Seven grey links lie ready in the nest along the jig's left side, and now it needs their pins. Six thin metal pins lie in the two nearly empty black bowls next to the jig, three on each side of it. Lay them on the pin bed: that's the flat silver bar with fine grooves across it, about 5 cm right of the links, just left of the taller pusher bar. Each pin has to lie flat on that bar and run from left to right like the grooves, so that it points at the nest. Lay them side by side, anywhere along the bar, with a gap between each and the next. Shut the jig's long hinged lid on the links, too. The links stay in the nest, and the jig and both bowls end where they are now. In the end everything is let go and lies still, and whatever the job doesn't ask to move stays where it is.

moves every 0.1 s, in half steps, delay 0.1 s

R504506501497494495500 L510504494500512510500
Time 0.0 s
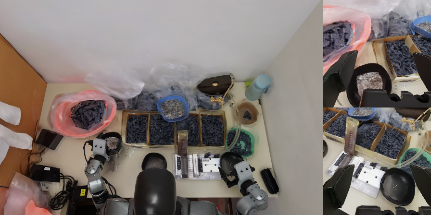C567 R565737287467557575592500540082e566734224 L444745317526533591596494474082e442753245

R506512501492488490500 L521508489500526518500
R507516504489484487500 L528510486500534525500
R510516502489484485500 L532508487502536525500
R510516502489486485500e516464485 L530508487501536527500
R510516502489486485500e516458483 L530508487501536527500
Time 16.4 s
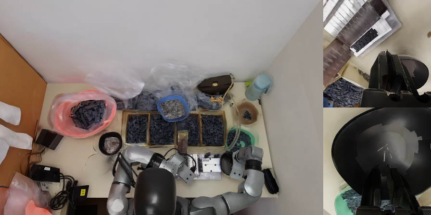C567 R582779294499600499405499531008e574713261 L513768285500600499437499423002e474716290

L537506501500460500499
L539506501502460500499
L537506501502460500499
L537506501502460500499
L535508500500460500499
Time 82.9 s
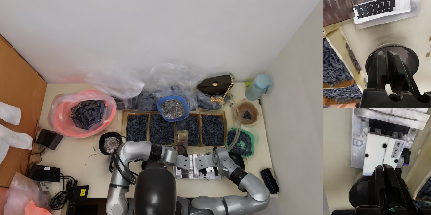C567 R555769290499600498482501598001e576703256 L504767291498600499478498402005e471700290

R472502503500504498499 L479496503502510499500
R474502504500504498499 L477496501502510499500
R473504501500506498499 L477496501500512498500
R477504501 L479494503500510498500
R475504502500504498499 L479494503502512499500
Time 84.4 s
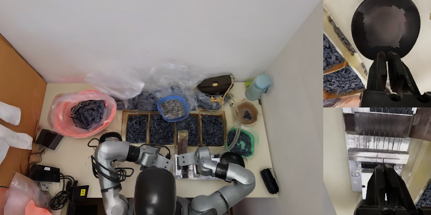C567 R538771291499600498495502600001e570714269 L486765291499600498461498408005e453694289

R485506502502502500499 L489498503502508499500
R487508503 L489496501500508498500
R486506505502500500499 L491498502500506498500
R488506505 L491498502500506498500
R488506505504500499499 L493498502502506500500
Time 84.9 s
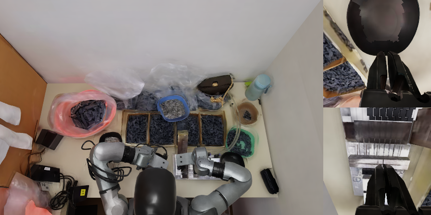C567 R536773291499600497497503600001e568716271 L482764292499600498458498409005e449693288

R490504506 L496498501
R490504506504500499499 L496498501
R491506504 L494498500500504498500
R491506504 L493498502500506498500
R493506504502500500499 L496498501500506498500
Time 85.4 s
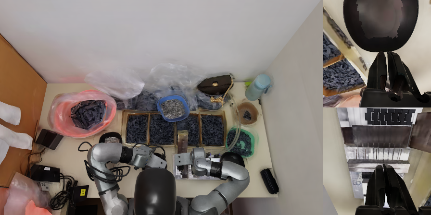C567 R534774291500600498499502600001e567718272 L480764292499600498457498410005e447692287

R493508504 L496498501500506498500
R493508504 L496498501
R493508502 L495498503
R494510500502500500499 L495498503502506499500
R491510502 L495498503502506499500
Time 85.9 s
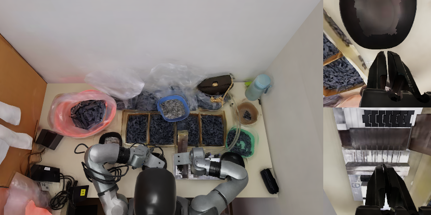C567 R534775292500600497500503600001e566719272 L479764292499600498455498411005e445692286

R491508502 L496498501
R495504503
R495502503
R495502503
R496502501
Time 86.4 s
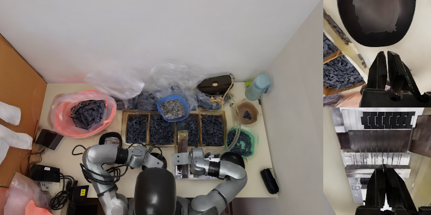C567 R533776292500600497502503600001e566720273 L477764292499600498453498412005e444692285

R494502500
R496500501
hold
hold
hold
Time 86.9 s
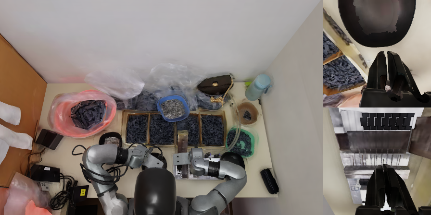C567 R533777292500600498501502600001e565720273 L478764292499600499453499412005e444692285

R498502500
R500504500
R500506500
R502508500
R502508500
R502508500
R500508500
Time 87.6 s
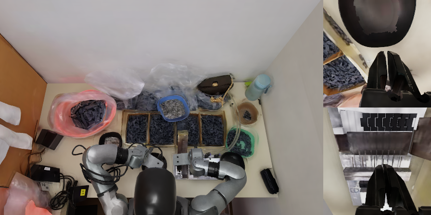C567 R533778292500600498501502600001e565721272 L478763292500600499453499412005e444692285

R500508500
R500508500
R502508500
R502506500
hold
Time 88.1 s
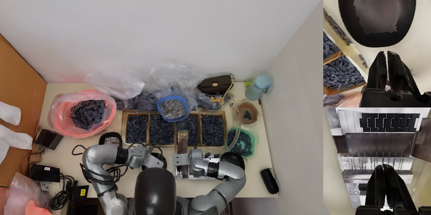C567 R533779292500600498501502600001e565722272 L478763292500600499453499412005e444692285

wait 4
R500502500500500500514
R500502500500500500507
hold
hold
hold
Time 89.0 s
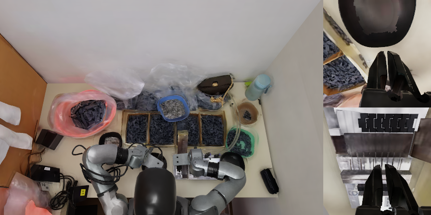C567 R533779292500600499500501600006e565722272 L478763292500600499453499412005e444692285

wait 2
R500490498500500502500
R500478498499500506500
R499472498500500508500
R493468502501500515500
R493466504500500516500
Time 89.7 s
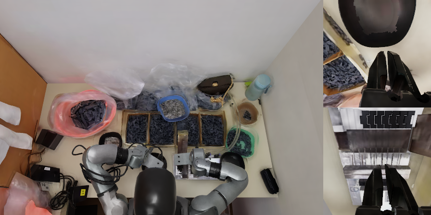C567 R534776292497600499501501600006e567720271 L478763292500600499453499412005e444692285

R494466507500498516500
R491466510501498519506
R492466515501498521506
R492468517501498519500
R494468523502500517509
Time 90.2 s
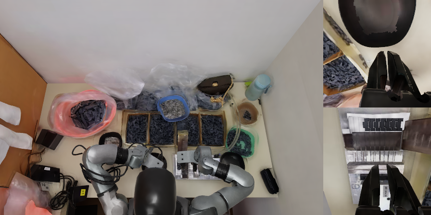C567 R533771293485599498501502600011e571717267 L478763292500600499453499412005e444692285

R494470523501500519508
R497472522502500517500
R496472524502500517509
R495470528501500519509
R498472526502500517500
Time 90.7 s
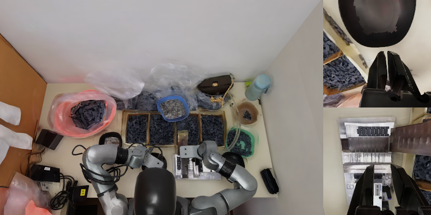C567 R532766298473596498501502600025e572716265 L478763292500600499453499412005e444692285

R500474527502500517508
R499474529501500519508
R500476527501500519500
R497476530501500519509
R494478532503500519508e498490508
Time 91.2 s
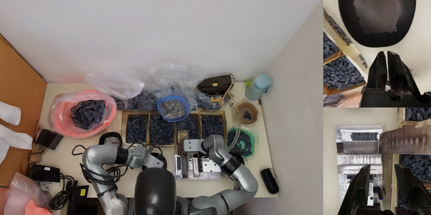C567 R532762303460592498501502600039e572715265 L478763292500600499453499412005e444692285

R495478530504500517500e498488510
R497482530501500519500
R496484532501500519500
R496484532501500519500
R497482530502500517500
